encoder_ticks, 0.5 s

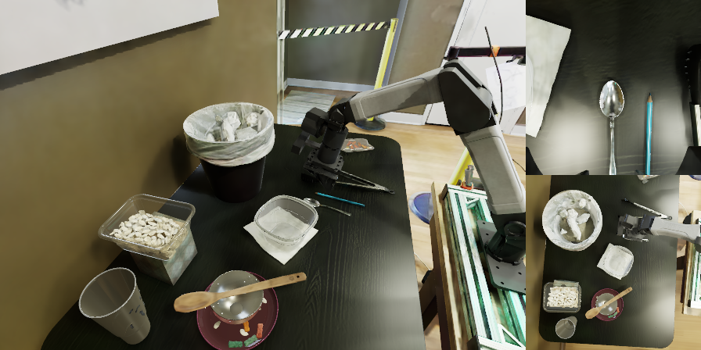R joints -13 127 99 -51 -1 -11, 416 -103 102, 20 -2 -98, -5 -100 1, 44. Camera 346 560 637, 33 -72 -61, -92 -39 -4
1895,3488,3171,1473,2031,1927,44

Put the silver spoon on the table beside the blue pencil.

done
